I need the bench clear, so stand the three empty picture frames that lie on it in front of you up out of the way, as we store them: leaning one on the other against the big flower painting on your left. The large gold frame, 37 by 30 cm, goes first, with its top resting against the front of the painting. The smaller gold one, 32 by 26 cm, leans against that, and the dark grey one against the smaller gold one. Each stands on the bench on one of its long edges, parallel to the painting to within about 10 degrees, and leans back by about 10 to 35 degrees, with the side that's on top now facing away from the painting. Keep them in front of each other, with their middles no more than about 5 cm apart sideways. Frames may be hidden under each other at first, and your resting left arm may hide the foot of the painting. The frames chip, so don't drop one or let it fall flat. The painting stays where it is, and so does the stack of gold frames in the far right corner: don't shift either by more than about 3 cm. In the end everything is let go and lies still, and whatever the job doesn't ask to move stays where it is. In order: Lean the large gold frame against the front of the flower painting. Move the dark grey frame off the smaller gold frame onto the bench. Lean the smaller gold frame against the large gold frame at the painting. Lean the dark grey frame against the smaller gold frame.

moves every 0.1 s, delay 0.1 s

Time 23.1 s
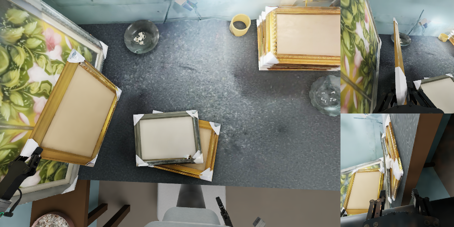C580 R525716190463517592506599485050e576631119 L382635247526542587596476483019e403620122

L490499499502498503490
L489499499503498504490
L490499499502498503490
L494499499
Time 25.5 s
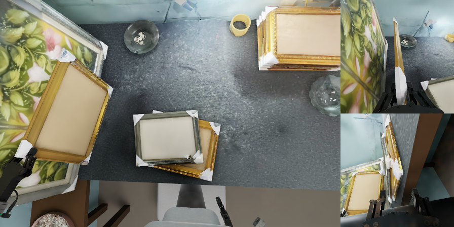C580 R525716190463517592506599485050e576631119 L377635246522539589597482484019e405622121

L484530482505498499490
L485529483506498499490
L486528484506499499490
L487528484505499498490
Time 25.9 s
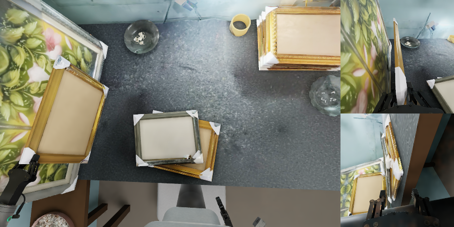C580 R525716190463517592506599485050e576631119 L371645240521531593597484483019e411625119

L492522487504499498490
L496518491503499498490
L499513493
L500512494502499499490
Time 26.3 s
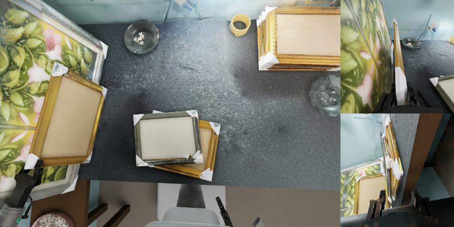C580 R525716190463517592506599485050e576631119 L368653236520525595597484483019e414628120

L500509496501499499514
L500506498500499499508
L497504499498494497513
L495504500496490496506
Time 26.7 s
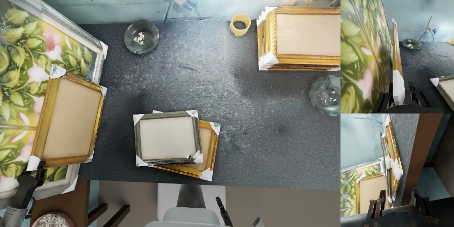C580 R525716190463517592506599485050e576631119 L367655235518523596597483486028e416630120

L495504500496488495505
L495504500496488495500
L497503489497493497500
L500501478
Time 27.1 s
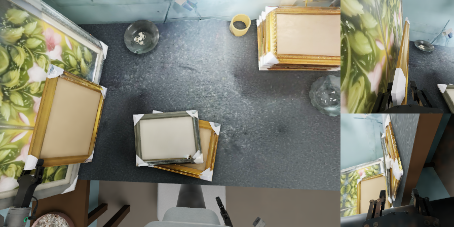C580 R525716190463517592506599485050e576631119 L364655235504527596597477502033e421630118

L498503471
L496504470
L511504476497500500500
L527504481496501501500
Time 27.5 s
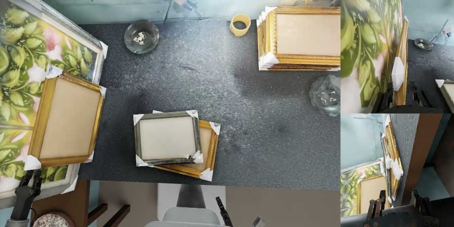C580 R525716190463517592506599485050e576631119 L364655225504527596597477503033e427627115

L531503486496502501500
L531507492494502501500
L535511498493503502500
L538512500493503502500
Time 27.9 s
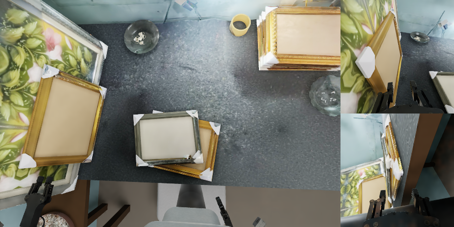C580 R525716190463517592506599485050e576631119 L375656221505533594598480502033e436622112

L532517507492503502467
L527522514491504503467
L527524518491505503479
L519516513495504501500
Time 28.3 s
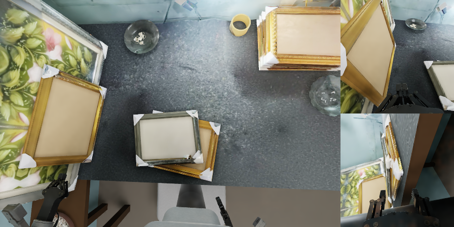C580 R525716190463517592506599485050e576631119 L387663224507544590599485499001e439620111

L518516513495503501500
L519523516492503503500e484499500
L525524521491505503500e478501502
L519517513493505501500
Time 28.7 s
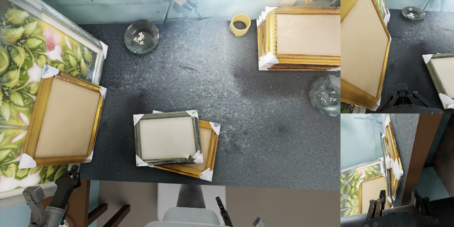C580 R525716190463517592506599485050e576631119 L394671231509552585599488497000e435621111

L519516513494504501500
L520522516492504503500
L526523521492505503500
L518515514495504502500
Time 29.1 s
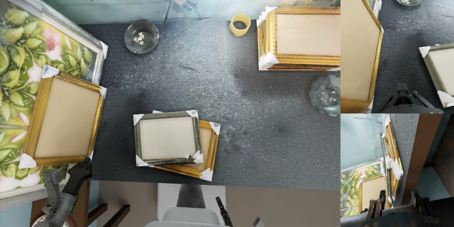C580 R525716190463517592506599485050e576631119 L401679237511561579599492492000e426623113

L518516513494504502500
L520522515491504503500
L526524519491505503500e450503522
L519516513494503503500e461498517
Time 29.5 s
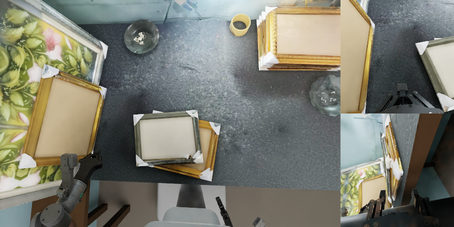C580 R525716190463517592506599485050e576631119 L407686244512568572599494488000e414626119

L520518511493504503500
L521522514491504503500
L523522519492505503500
L516515514495504502500
